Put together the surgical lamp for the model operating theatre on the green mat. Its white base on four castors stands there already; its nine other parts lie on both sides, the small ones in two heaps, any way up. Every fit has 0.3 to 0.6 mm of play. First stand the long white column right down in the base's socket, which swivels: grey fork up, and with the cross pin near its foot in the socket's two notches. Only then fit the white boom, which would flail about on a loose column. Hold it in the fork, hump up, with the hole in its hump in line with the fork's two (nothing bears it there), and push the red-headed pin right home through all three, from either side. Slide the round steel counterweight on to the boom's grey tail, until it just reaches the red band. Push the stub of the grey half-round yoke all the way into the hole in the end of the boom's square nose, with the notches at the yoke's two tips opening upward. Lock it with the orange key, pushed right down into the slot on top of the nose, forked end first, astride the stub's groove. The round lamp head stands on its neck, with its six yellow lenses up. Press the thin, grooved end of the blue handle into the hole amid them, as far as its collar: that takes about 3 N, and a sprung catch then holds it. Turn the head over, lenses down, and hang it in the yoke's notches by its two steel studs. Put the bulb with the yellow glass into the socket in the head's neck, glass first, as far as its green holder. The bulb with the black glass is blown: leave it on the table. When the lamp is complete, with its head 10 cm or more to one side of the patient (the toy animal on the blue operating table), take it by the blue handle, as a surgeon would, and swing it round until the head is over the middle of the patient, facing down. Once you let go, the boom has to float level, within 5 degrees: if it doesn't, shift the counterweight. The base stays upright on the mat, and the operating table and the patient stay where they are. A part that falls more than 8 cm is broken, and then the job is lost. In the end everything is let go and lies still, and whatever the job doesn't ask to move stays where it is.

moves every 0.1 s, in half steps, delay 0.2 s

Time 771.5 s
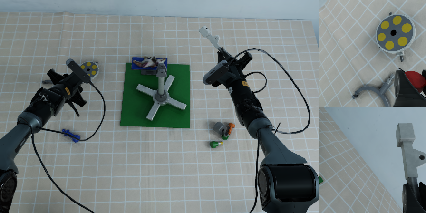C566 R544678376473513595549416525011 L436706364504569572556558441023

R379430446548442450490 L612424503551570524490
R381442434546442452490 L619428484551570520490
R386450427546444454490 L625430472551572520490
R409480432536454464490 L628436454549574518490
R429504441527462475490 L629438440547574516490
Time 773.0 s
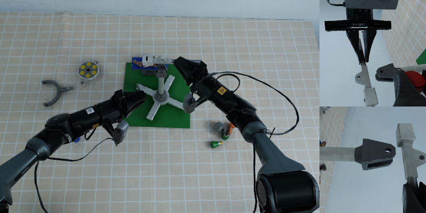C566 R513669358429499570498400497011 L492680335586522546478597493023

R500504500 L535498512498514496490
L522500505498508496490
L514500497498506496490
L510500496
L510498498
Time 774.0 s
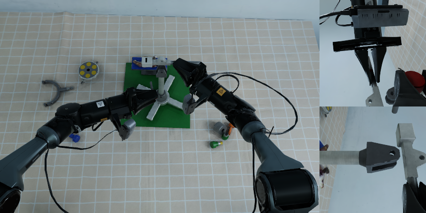C566 R512670358428499569500400498011 L499679336590521538479598497023

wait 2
R502504498
R502508496
R502510496498502500490
R502510498
R500508500
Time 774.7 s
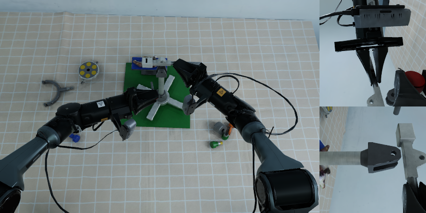C566 R513671358428499570501400500011 L499679336590521537479598497023

R500508498
R498508498
R498506496
R498504494
R496502492
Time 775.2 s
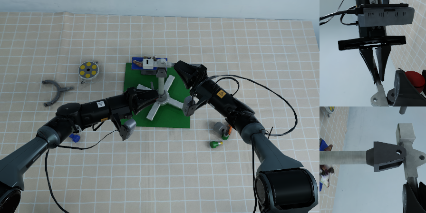C566 R513672358429499570501400500011 L499679336590521537479598497023

R496502492
R496502492
R496502490
R495504488502498494490
R496504490502498494490
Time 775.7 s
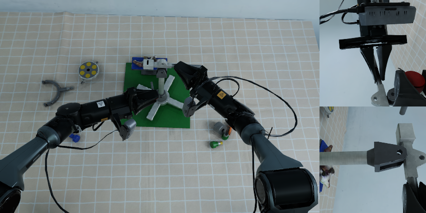C566 R513673357429498570502400500011 L499679336590521537479598497023

R496504492502498494490
R496504492502498494490
R496504492502498494490
R496502492502498494490
R496502494
R496504496
hold
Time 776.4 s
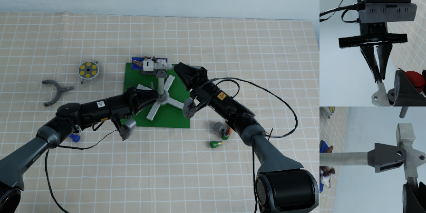C566 R513673356429499570501400500011 L499679336590521537479598497023

hold
hold
hold
R502502502502500494490
R504508506501500486490
R504514508501500480490
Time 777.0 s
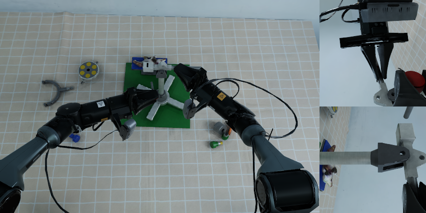C566 R513673356429500570499400500011 L499679336590521537479598497023

R502516508499500476490
R502514508501500480490
R502510508501502484490
R502506506502502492490
R502504506
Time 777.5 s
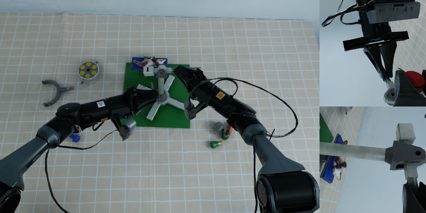C566 R513678356429511569484401500011 L499679336590521537479598497023

R502502506
R504506506
R502506506
R502506506
R502506506
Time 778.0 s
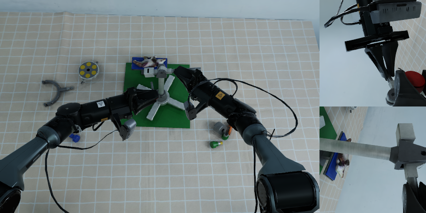C566 R514678356429512570483402499011 L499679336590521537479598497023

R502506506
R502506506
R502506506
R502506504
R502504504
R502504504
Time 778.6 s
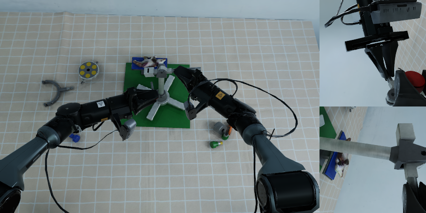C566 R514678357429511570483401499011 L499679336590521537479598497023

R502504502
hold
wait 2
L502498510500500498490
L507496520500500496490
L507496522500502494490
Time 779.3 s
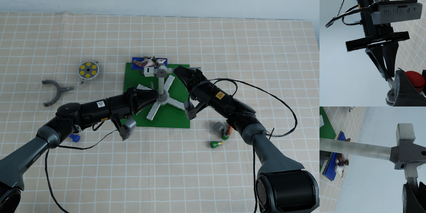C566 R514678357429511570484401499011 L500679337590520537479598497023

L507496520
L509498514
L511498513500504498490
L511498513
L511498513
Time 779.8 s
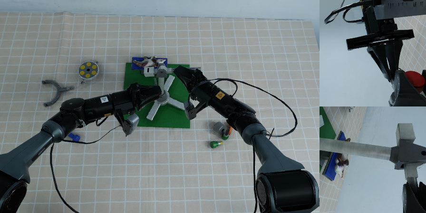C566 R514678357429511570484401499011 L502679340591519536481598497023

L508500508
L504502504
hold
hold
hold
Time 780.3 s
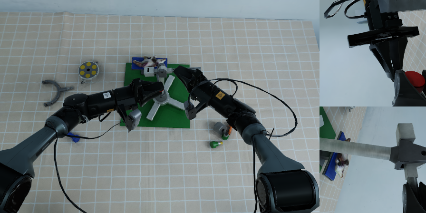C566 R514678357429511570484401499011 L503679342592518536482598497023

hold
hold
hold
hold
hold
L504500502
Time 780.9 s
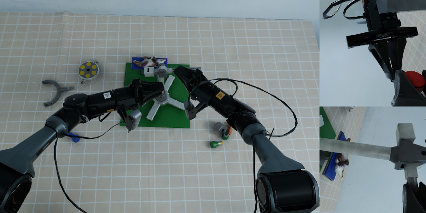C566 R514678357429511570484401499011 L503679342592518535481598497023

L506498504
L510500508
L510500509
L505500512
L501502512
L499502512
L499502512
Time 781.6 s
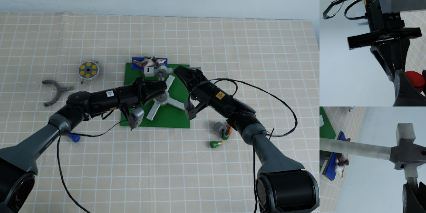C566 R514678357429511570484401499011 L505679343592518534482598498023

L500502510
L502502508
L502502508
L502502510
L500502510
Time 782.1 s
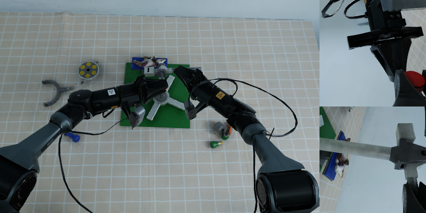C566 R514678357429511570484401499011 L506679344592518534482598498023

L498502510
L496504508
L496504508
L496504508
L494504508
L494504508
L494502508
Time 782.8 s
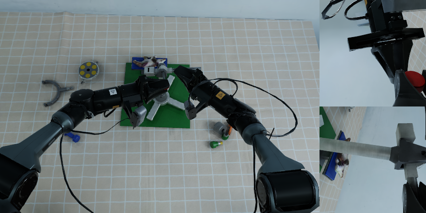C566 R514678357429511570484401499011 L507679344593518533482598498023

L496502508
L496502506
L498500504
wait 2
L500498494
L499498488
L499500482
L497498478
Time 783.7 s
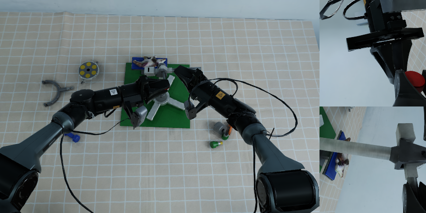C566 R514678357429511570484401499011 L507679344592519535481598497023

L489496481
L485492483
L487492485
L487490485504504498490
L487490483504506498490
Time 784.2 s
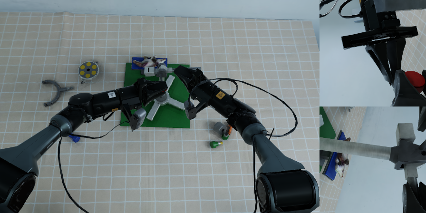C566 R514678357429511570484401499011 L505680343591520537480598496023

L489488483504506496490
L499488482502508496490
L511488481502510496490
L513486481502510496490
L511486483502510496490
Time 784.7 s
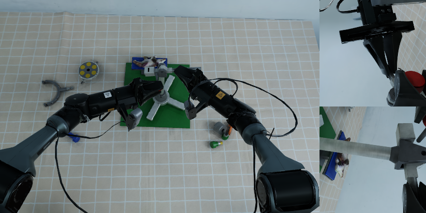C566 R514678357429511570484401499011 L503681344590520538480598497023

L509488484500510496490
L507490484500510496490
L507492482500508496490
L507494482500508496490
L505496486500506498490
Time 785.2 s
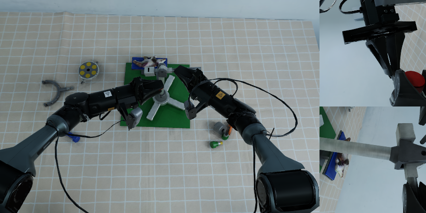C566 R514678357429511570484401499011 L503679343591519537480598498023

L504498490
L502500494
hold
hold
L500500502
